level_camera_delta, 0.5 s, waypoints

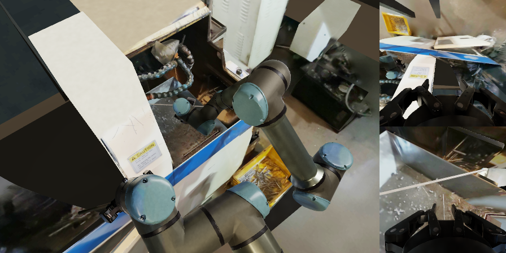R 1 1233 798, 12 93 36, 94 0 -33, 47. L -169 702 230, -36 88 31, -67 -2 -74, 87. Camera 1264, 0 85 53, 100 0 0

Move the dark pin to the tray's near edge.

R502515505500500500477
